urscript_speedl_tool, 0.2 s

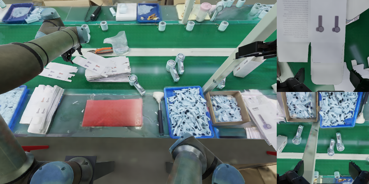R 365 329 303, 1 87 49, -100 1 0, 88. L -438 684 617, -1 100 -2, -45 -2 -89, 88. Camera 767, -1 89 46, 100 1 0

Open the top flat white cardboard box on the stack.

speedl(in_tool([0.000, 0.000, 0.000, 0.00, 0.00, 0.00]), a=5) # right
rq_move(0) # right
speedl(in_tool([0.002, 0.011, 0.050, 0.00, 0.00, 0.00]), a=5) # left
rq_move(0) # left
